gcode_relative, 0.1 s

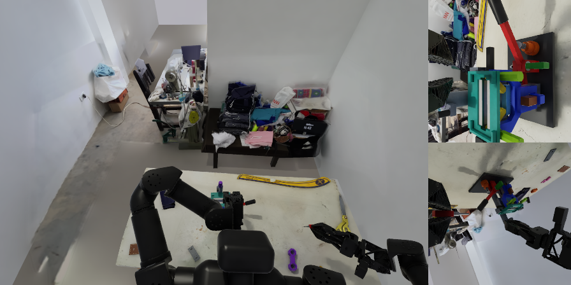R 273 -354 217, 49 85 -21, 48 -6 88, 9. L 422 13 197, 67 5 -74, -8 100 -1, 20. Camera -62 75 1182, 63 3 -77, 7 -100 1

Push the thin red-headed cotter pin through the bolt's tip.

T1 G91 G1 X12.7 Y18.9 Z7.9 A-1.1 B-6.5 C5.4 S0.0
T2 G91 G1 X0.0 Y0.0 Z0.0 A0.0 B0.0 C0.0 S21.3
